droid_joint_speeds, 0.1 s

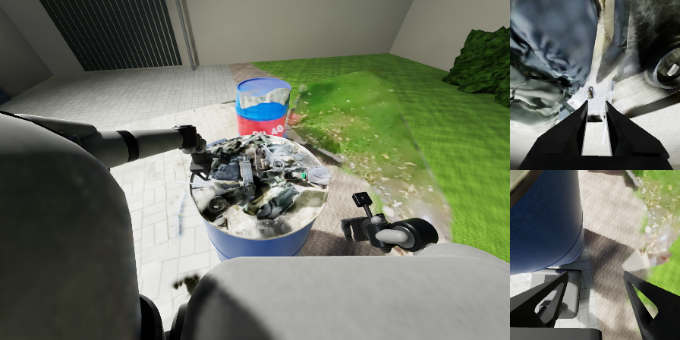R joints 44 48 26 -149 50 64 19, 347 -296 -17, 52 -8 -85, 8 -99 15, 89. L joints -58 45 -69 -80 -4 28 -61, 536 260 44, 1 1 -100, -100 -6 -1, 27. Torso joints 701. Base. Camera 66 60 556, 70 0 -72, -1 -100 0

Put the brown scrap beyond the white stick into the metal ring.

[0.00, 0.00, 0.00, 0.00, 0.00, 0.00, 0.00, 0.01, 0.02, -0.07, 0.11, 0.17, -0.01, -0.01, -0.03, 0.68, 0.000, 0.000, 0.000, 0.00]
